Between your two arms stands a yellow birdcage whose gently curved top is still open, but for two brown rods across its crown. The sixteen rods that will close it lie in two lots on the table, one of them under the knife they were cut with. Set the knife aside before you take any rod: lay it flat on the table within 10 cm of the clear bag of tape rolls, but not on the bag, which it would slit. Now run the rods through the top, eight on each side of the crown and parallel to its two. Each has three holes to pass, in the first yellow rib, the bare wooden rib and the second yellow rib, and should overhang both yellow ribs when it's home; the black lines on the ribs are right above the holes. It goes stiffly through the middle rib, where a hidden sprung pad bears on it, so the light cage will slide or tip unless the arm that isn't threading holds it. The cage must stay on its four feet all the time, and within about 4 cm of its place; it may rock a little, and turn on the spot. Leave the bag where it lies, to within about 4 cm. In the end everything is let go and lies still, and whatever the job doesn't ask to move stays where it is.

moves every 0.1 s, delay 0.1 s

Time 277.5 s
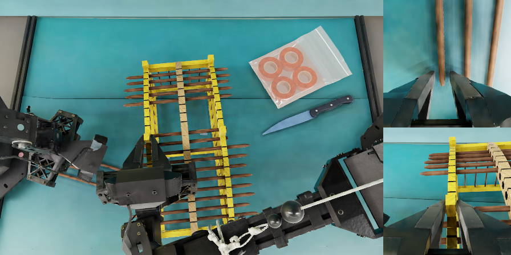C573 R482632285488531594599504511009 L432678286499600500470500405014

R501514500499500496491 L503500499500500499487
R501514501499501496491 L502500500
R501513500499501497491 L502499500
R501514500499500496491 L503499499
R501514500499500497491 L502500499
R501514500499500497491
R501514500499501497491 L501491500
R501513500499500497491 L500482501
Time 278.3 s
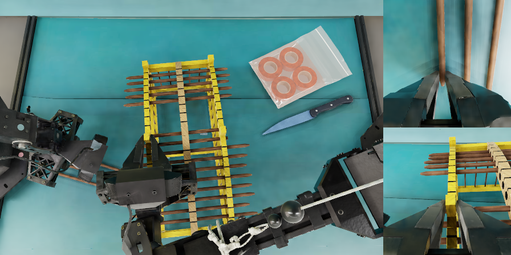C573 R482632285488531594599504511009 L432678286499600500470500405004

R501514499499500496491 L498463504499498499497
R501514500499501497491 L497449506499495498497
R501514500499501496491 L491435511499484498497
R501514500499500496491 L487428514498476499497
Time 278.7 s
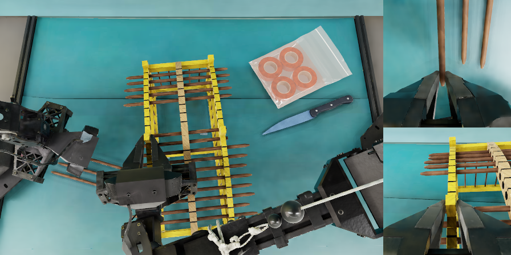C573 R482632285488531594599504511009 L429666288498600500475499403004

R501514500499501496491 L487431514498474499497
R501515501499501496491 L488437513498476498497
R501514500499500496491 L501454510499484498497
R501514500499500496491 L512467509499490499497
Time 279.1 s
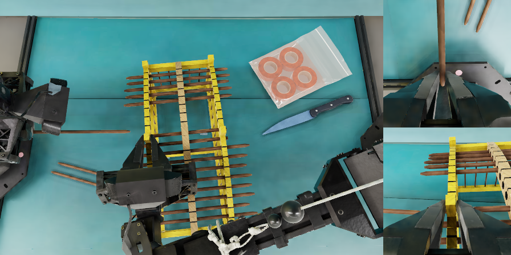C573 R482632285488531594599504511009 L424645292498600497503497400004

R501514500499500496491 L519480507500496499497
R501514500499501496491 L520488506
R501515501499501496491 L514493505
R501514500499500497491 L509494503
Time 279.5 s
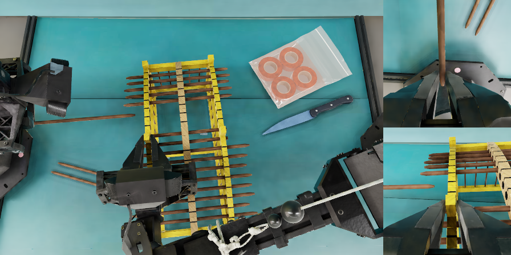C573 R482632285488531594599504511009 L428639294498600496509496400005

R501514500499500497491 L506495502
R501514500499500496491 L505494502
R501513500499501497491 L505495502
R501514499499501497491 L505495502
R501514500499500496491 L504496501
